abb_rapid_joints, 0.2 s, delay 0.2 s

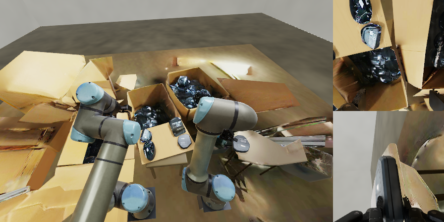R joints 68 -66 119 -87 -154 59, 300 -454 441, -67 -69 -26, 18 19 -97, 28. L joints 73 -126 112 -104 -82 -14, 377 281 763, 49 -1 -87, 1 100 0, 87. Camera -123 53 1306, 66 -4 -75, -9 -100 -3
T_ROB_R: MoveAbsJ [68.4,-66.5,118.7,-86.8,-153.5,59.3], vmax, fine, tool0;
T_ROB_R: g_MoveTo 28.5;
T_ROB_L: MoveAbsJ [72.9,-126.3,112.0,-104.3,-82.4,-14.2], vmax, fine, tool0;
T_ROB_L: g_MoveTo 87.0;

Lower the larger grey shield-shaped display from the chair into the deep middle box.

T_ROB_R: MoveAbsJ [68.4,-67.6,118.3,-84.7,-153.5,59.8], vmax, fine, tool0;
T_ROB_R: g_MoveTo 0.2;
T_ROB_L: g_MoveTo 87.6;
